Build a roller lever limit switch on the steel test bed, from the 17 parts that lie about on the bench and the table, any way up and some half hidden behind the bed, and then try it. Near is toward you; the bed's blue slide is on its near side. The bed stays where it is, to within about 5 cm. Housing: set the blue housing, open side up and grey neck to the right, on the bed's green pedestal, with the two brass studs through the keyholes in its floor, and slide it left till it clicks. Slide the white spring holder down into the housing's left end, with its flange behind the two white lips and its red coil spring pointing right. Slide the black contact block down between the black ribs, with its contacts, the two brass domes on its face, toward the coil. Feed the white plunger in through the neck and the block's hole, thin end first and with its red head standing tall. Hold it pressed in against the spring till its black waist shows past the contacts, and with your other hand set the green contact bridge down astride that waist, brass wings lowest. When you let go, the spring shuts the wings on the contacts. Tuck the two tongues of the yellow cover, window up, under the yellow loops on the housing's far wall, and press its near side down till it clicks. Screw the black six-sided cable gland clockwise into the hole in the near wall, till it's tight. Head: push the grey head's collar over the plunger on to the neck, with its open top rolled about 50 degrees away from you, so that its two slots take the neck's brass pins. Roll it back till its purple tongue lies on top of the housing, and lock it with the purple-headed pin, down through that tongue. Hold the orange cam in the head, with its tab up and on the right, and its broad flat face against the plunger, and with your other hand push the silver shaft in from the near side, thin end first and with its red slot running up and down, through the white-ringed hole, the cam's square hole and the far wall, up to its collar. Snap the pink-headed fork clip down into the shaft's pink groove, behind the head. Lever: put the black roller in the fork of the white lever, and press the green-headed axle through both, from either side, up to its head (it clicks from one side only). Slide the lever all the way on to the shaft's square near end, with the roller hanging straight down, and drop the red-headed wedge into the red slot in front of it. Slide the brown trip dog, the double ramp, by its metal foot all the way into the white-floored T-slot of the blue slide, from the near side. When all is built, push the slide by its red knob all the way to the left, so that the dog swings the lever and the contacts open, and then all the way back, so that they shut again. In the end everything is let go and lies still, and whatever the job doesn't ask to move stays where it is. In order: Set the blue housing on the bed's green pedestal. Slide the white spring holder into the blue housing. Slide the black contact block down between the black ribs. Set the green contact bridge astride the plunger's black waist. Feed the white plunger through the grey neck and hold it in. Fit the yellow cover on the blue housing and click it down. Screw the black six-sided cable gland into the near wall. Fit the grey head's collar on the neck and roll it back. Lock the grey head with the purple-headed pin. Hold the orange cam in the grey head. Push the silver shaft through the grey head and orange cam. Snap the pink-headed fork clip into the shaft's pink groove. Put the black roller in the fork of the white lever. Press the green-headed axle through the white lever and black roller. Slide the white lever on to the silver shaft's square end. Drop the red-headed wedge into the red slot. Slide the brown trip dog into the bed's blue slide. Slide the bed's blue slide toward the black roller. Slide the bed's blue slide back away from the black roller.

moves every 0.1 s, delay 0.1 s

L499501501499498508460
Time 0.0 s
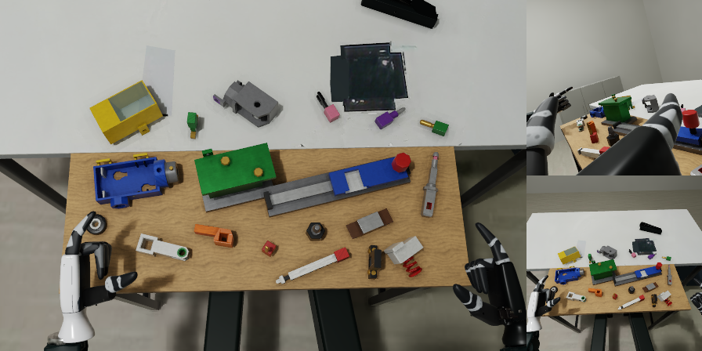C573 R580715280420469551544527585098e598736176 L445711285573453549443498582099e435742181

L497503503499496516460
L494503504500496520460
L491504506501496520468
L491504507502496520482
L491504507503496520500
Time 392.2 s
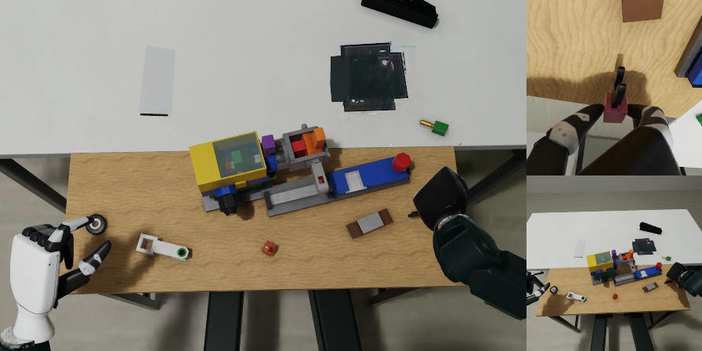C573 R581744305536592512472498596019e624700246 L445697286580506559460433562036e388709189

R497486501497498509490 L532495504504499504500
R497482503497498510490 L541492503505500503500e529541517
R501486504499499506490 L528492502504501501500e528535509
R500488504499499506490 L526491503504499499500
R495487501497498509490 L530492504505498503500
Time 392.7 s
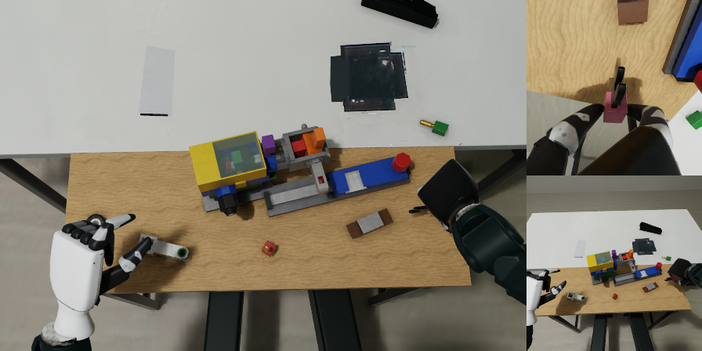C573 R579739305522597508468499595019e627695245 L459696287579508561463427557036e398723195

R494484502497498510490 L540491504505500503500
R498488503499499506490e506487500 L527493502504500501500e536529511
R498489503499500506490e505488500 L527493503504500500500e543532509
R495486502498499509490 L530494505504498502500
R493484504498499511490 L538493506504499502500
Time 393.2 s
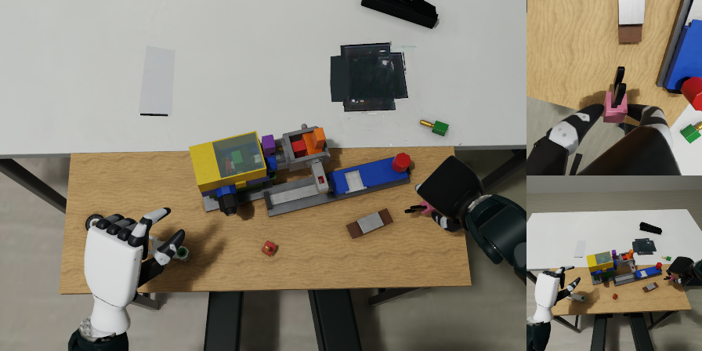C573 R575736304508600502465501594019e629692244 L471694289577509564466421552036e411734201

R497490503499500506490 L526492503503500500500e540520511
R496491502498500507490 L527493504503500501500e547520508
R491488501496499511490 L529494507504498503500
R491487502497499512490 L536495508504499502500
R489486502496499513490 L537495510504500503500e552512513
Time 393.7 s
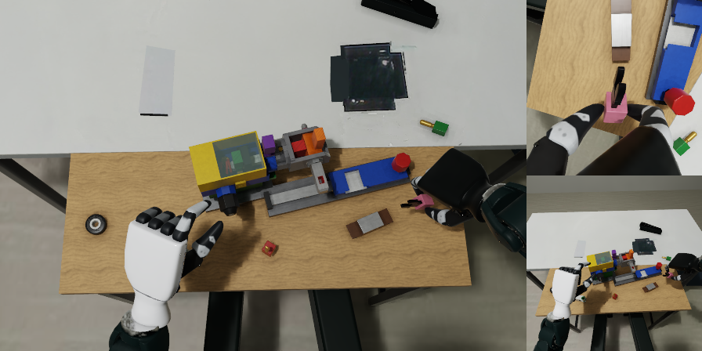C573 R570730305488599496464499593019e629691244 L487692292574509567470416545036e433744207

R485484501494499516490 L537497512504500503500e555510510
R484484501494500518490 L526498514503499501500
R482485501494500518490 L519499514
R482487500493500517490 L510498509e525501503
R480487500493500518490 L505497503e524502497
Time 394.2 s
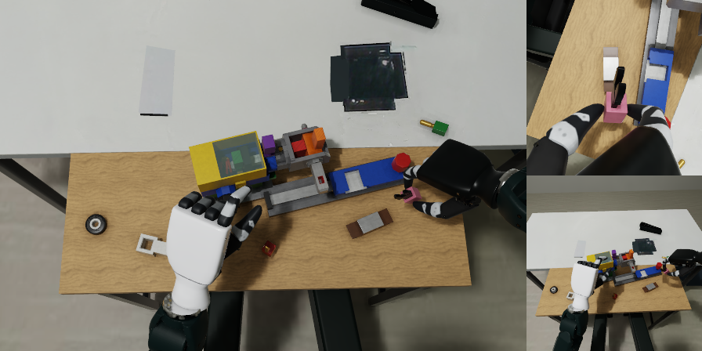C573 R562721305459590487463497593019e629693244 L500692297573510567474413541036e450747212

R479486500494501519490 L499498502
R479488499493501518490 L497501501
R479490498492501518490
R479489499492502518490
R478489499492502518490 Le507500497
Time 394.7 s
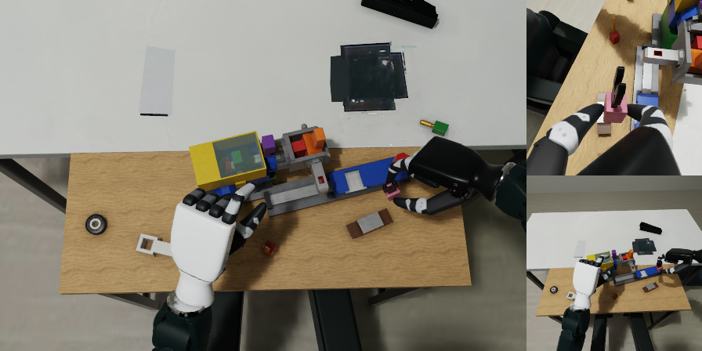C573 R553715305435573478465497594019e625698245 L501691297574508567473413540036e455747212

R478489499492502518490 Le508500497
R477489499491503518490
R477490499491503518490
R477490498491502518490
R476490497491502518490
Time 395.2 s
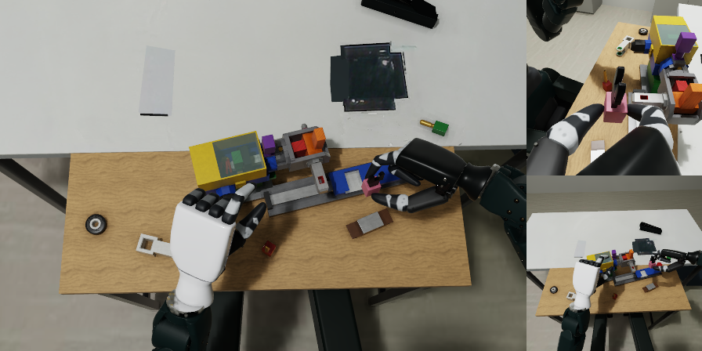C573 R542707305414543474471499596019e619707245 L501691297573509567473412540037e457748211

R476490498490503518490
R476491497490503518490
R476491496490503518490
R476491495489503517490
R475491496489503517490
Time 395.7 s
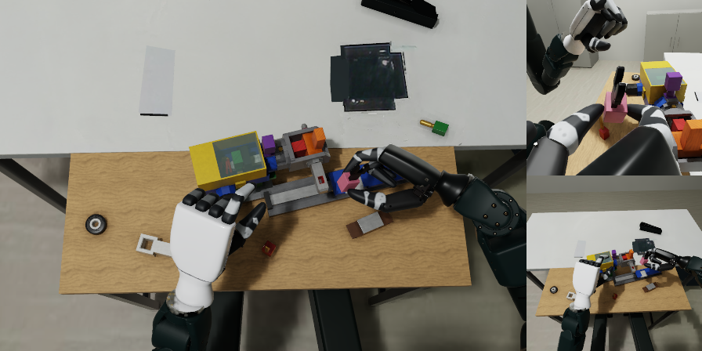C573 R533702306404514475476506597019e612717244 L501691297573509567473412540037e457748211

R475490496489503517490
R475490495489503517490
R476490495489503517490
R476490495488502517490
R476491495488502517490
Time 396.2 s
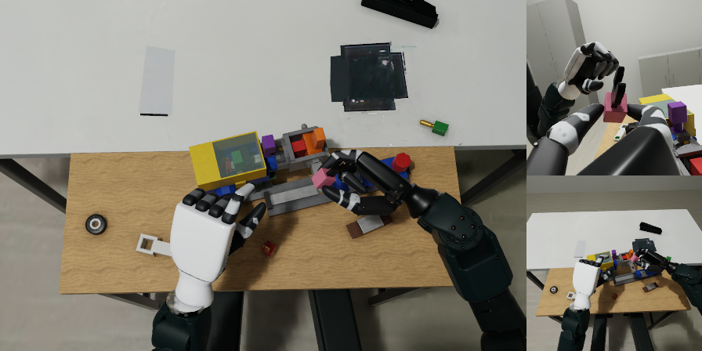C573 R523697305403480484480519596019e598728240 L501691297573509567473412540037e457748211

R476491495488503517490e474516491
R476490495488503517490e476514491
R478492495488502515490
R480491496488502516490
R485494495492501510490
